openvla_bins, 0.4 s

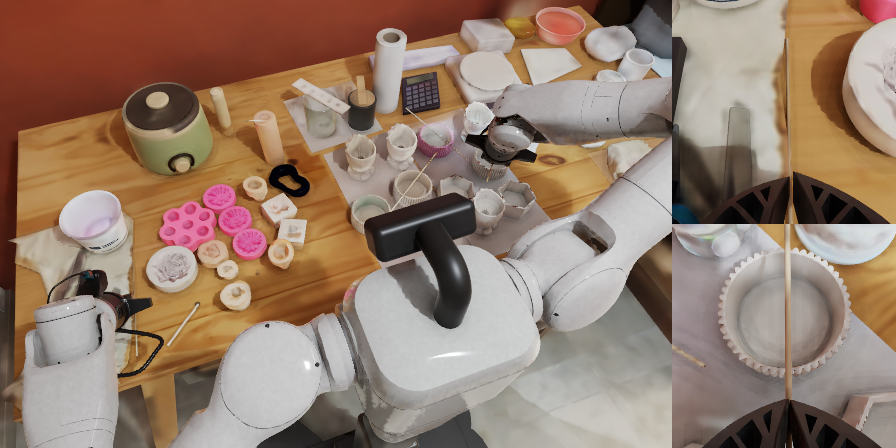R 364 -141 1100, 15 18 97, 92 33 -21, 2. L -419 157 936, -15 -1 99, 96 -22 15, 12. Camera 931, 0 -55 -83

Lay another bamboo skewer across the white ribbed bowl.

127 137 143 128 128 128 0 133 148 131 128 128 128 35
